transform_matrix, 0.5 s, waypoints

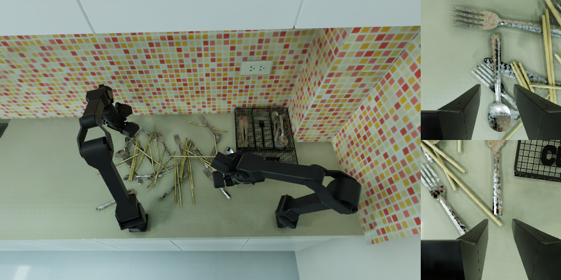R 147 -102 69, 31 2 -95, 11 -99 2, 25. L 386 382 73, 4 -6 -100, -51 -86 3, 36. Camera -192 -15 896, 54 1 -84, -2 -100 -3
right matrix: 0.946 0.108 0.306 0.147 0.108 -0.994 0.018 -0.102 0.306 0.016 -0.952 0.069; gripper: 0.025
left matrix: 0.862 -0.506 0.040 0.386 -0.503 -0.862 -0.062 0.382 0.066 0.034 -0.997 0.073; gripper: 0.036

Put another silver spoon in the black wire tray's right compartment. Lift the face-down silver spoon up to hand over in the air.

right matrix: 0.943 0.125 0.307 0.178 0.122 -0.992 0.031 -0.099 0.308 0.008 -0.951 0.026
left matrix: 0.862 -0.506 0.040 0.386 -0.503 -0.862 -0.063 0.382 0.066 0.034 -0.997 0.073
